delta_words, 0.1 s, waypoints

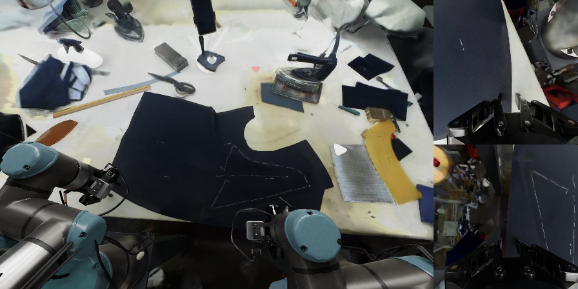R 145 632 -9, 0 100 1, 4 -1 100, 38. L -386 633 122, 0 100 0, -46 0 -89, 37. Camera 650, -3 91 41, 100 3 0

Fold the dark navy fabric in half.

R down 4 near 1 tipaway 0 close 1 L down 3 tipaway 0 close 1
